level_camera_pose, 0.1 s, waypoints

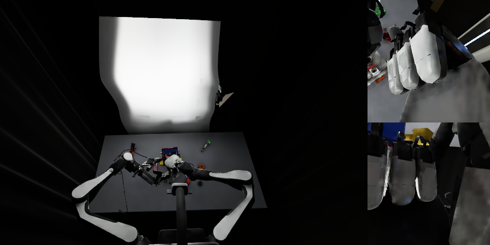R -63 1095 429, -46 84 -28, 52 -1 -86, 7, tips 32 90 72, 33 57 77, 25 75 10, 40 75 -2, 55 74 -17. L -90 972 407, 56 62 55, 48 30 -82, 90, tips 27 -134 72, 31 -16 78, 16 -73 11, 30 -72 -4, 44 -72 -18. Camera 1192, 2 79 62, 100 -3 0
R484774357454584472552499414007t500500500i500500500m500500500r500500500l500500500 L478743352556562555548530418090t500500500i500500500m500500500r500500500l500500500

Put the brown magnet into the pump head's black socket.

R485775357455585471552499415000 L478743352555562555549530418095t500501500i500499500
